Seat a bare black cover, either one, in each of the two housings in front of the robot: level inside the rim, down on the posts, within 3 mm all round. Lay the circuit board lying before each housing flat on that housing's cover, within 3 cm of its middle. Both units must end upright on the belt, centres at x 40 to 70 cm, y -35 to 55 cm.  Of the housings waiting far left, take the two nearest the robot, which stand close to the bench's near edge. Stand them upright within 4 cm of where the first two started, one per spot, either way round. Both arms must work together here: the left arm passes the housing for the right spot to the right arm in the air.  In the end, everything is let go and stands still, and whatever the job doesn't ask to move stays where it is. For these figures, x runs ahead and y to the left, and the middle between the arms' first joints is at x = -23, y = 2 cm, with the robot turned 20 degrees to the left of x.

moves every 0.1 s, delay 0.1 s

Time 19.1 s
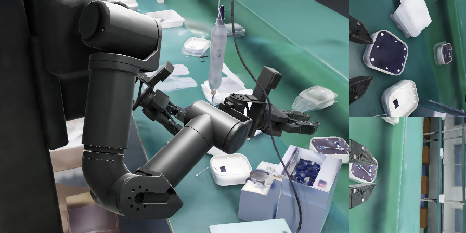C531 R590649493588531537539500408035e474635409 L514673518580559487483501401060e396637573

L489510498499497499500
L491509498499498499500
L493508499500498500500
L493507498500498500500
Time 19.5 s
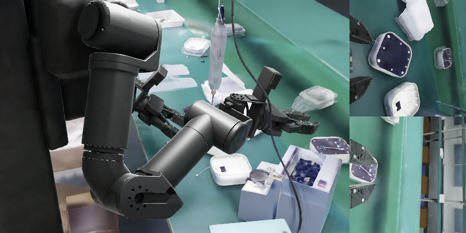C531 R590649493588531537539500408035e474635409 L511676518582557491488501401060e392636572

L494506499499497499500
L493506499
L495505499
L498502500
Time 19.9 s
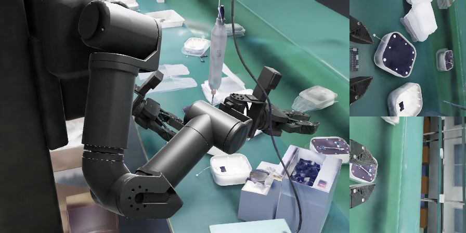C531 R590649493588531537539500408035e474635409 L509678517583556493491500400060e389636571

hold
hold
L500509500
L500518501
L499519500
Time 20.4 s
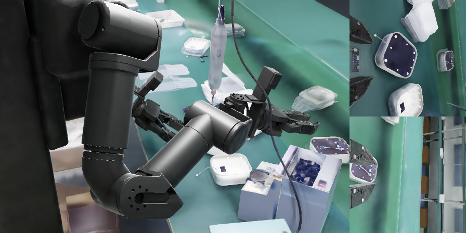C531 R590649493588531537539500408035e474635409 L509680518583555493491500400060e389636571

L498515499
L499509499
L499507499
L500503499
